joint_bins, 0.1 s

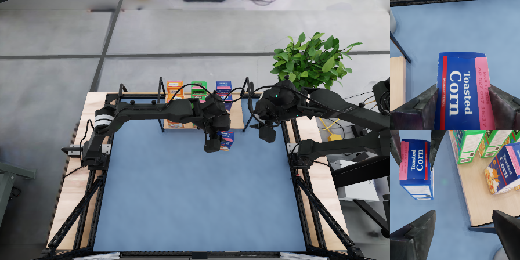R joints -22 60 63 -57 -1 -11, 98 -211 246, 20 55 -81, 97 -21 10, 52. L joints 10 125 109 -34 13 13, 58 -106 176, -13 -66 -74, -99 15 3, 38. Camera -253 14 920, 41 0 -91, 0 -100 0

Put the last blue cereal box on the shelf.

128 115 118 135 126 133 167 136 134 139 125 128 129 98
